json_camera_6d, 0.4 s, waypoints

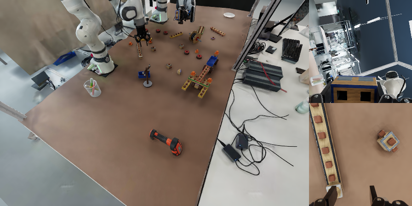R -94 -526 1159, 13 60 79, 99 -11 -9, 54. L 200 -744 1083, -52 49 -70, -4 -83 -56, 64. Camera 765, -2 -56 -83
{"right": {"position": [-0.094, -0.526, 1.159], "rotation": [-0.033, -0.791, 0.611, 0.991, -0.107, -0.086], "gripper": 0.054}, "left": {"position": [0.200, -0.744, 1.083], "rotation": [0.851, 0.262, -0.455, -0.043, -0.829, -0.557], "gripper": 0.064}}

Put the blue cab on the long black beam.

{"right": {"position": [-0.059, -0.570, 1.129], "rotation": [0.049, -0.886, 0.461, 0.968, -0.071, -0.239], "gripper": 0.054}, "left": {"position": [0.188, -0.788, 1.106], "rotation": [0.818, 0.427, -0.386, 0.182, -0.828, -0.530], "gripper": 0.024}}
